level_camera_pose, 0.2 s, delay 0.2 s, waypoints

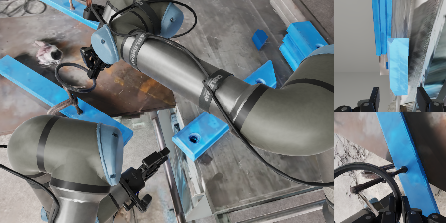R -172 607 504, -42 85 -30, 69 52 51, 11. L 64 789 326, 74 4 67, -3 100 -3, 53. Camera 814, 8 84 53, 100 -9 0
R457652376458585470569552551011 L516697331574504567497600497053

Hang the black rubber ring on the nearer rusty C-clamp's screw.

R452667375453581465565558549000 L516697331575505566496600497053
